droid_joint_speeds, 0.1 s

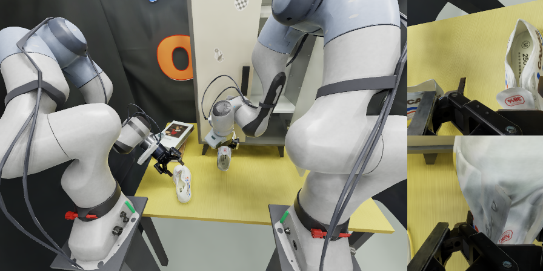R joints 1 38 24 -132 -108 155 -56, 434 -62 168, 38 -4 -92, -2 -100 4, 69. L joints 41 54 -32 -136 -27 149 36, 321 168 120, -31 -71 -63, -23 70 -68, 88. Camera -295 -56 815, 79 11 -60, 10 -99 -5

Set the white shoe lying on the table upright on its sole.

[0.02, 0.12, -0.04, 0.11, -0.03, 0.00, 0.00, 0.67, 0.00, 0.00, 0.00, 0.00, 0.00, 0.00, 0.00, 0.00]
